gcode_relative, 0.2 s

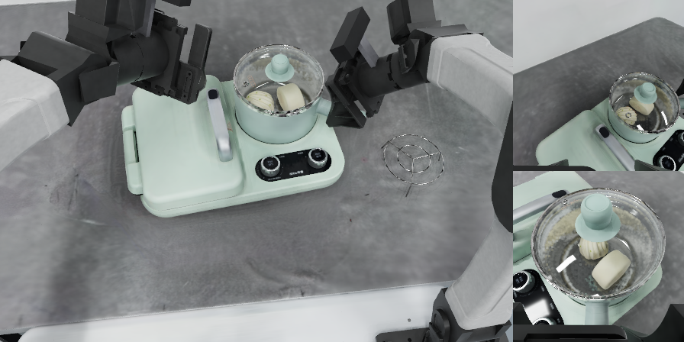R 390 -204 107, 35 64 -69, 87 -50 -3, 51. L 379 55 240, 69 -45 -57, -55 -84 0, 74. Camera -116 7 760, 52 -7 -85, -12 -99 1

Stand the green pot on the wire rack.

T1 G91 G1 X2.2 Y2.0 Z-12.0 A-0.1 B-0.2 C0.0 S51.5
T2 G91 G1 X0.0 Y0.0 Z0.0 A0.0 B0.0 C0.0 S73.9
